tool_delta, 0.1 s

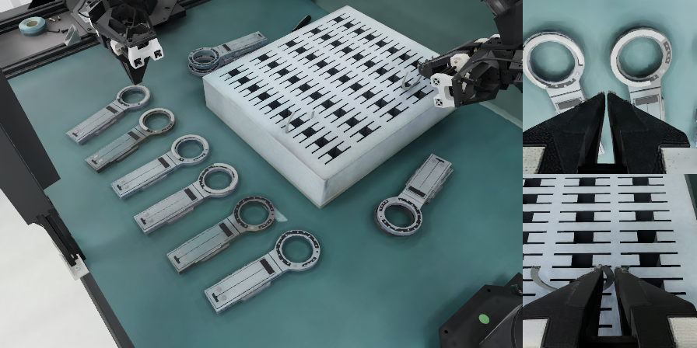R 247 418 552, -57 46 68, 77 0 64, 6. L -200 430 556, 4 100 -4, 60 -6 -80, 0. Camera 510, -1 77 64, 100 1 0

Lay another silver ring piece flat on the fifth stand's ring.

R521502489499500499494 L500500500500500500500
